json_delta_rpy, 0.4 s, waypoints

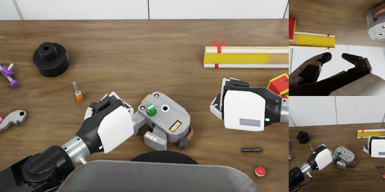R 449 -150 120, 79 20 -58, -24 97 1, 23, tips -5 121 182, -5 162 177, -14 122 115, -33 124 111, -52 127 109. L 441 126 105, 89 19 -41, 21 -98 0, 41, tips 9 111 182, 8 171 178, 17 123 114, 36 124 110, 55 127 108. Camera -5 -6 864, 52 5 -85, 0 -100 -6

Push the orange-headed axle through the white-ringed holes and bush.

{"right": {"position": {"x": 0.1, "y": 0.0, "z": 0.1}, "grip": 0.27, "thumb": {"thumb_x": 0.0, "thumb_y": 0.3, "thumb_z": -0.1}, "index": {"index_x": 0.0, "index_y": -0.9, "index_z": -0.3}}, "left": {"position": {"x": 37.9, "y": 37.4, "z": -22.5}, "rotation": {"roll": -2.0, "pitch": 2.1, "yaw": 25.1}, "grip": 0.38, "ring": {"ring_x": 0.0, "ring_y": 0.0, "ring_z": -0.1}}}
